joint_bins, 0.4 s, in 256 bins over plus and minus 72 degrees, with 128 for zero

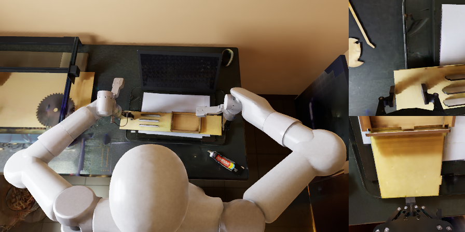R joints 101 48 -131 -92 35 33 48, 416 -260 54, 0 2 -100, 100 -4 0, 0. L joints -56 48 70 -95 -139 46 67, 437 200 60, 16 -11 -98, -2 -99 11, 48. Camera -2 -41 1221, 36 1 -93, 3 -100 0

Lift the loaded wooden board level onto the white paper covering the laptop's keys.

123 128 133 137 122 122 135 0 124 122 131 134 128 127 127 166
